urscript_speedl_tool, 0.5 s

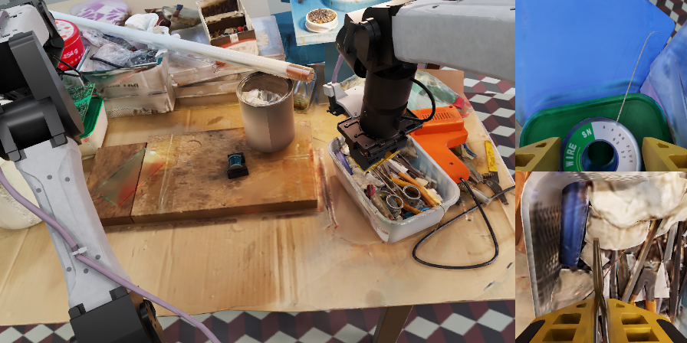R 122 484 415, -2 100 7, 89 -1 45, 7. L -525 467 620, -65 75 7, 13 1 99, 52. Camera 573, -9 76 64, 99 12 0

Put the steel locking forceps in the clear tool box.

speedl(in_tool([-0.001, 0.001, 0.000, 0.00, 0.00, 0.00]), a=5) # right
rq_move(255) # right
speedl(in_tool([-0.002, 0.004, -0.002, -0.01, -0.01, 0.01]), a=5) # left
rq_move(148) # left
